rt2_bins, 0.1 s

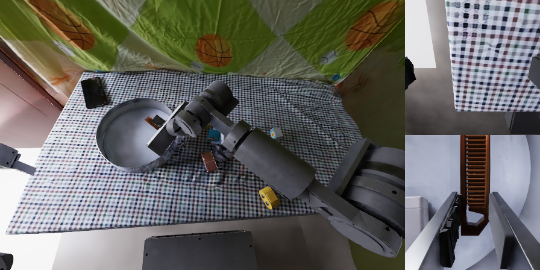R 564 137 49, 43 30 -85, 77 -61 18, 21. L 412 535 104, -2 1 -100, 1 -100 -1, 96. Camera 265 51 580, 46 -9 -88, -6 -100 7

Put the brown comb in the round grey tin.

0 128 128 124 128 128 128 212 128 128 128 128 128 128 0
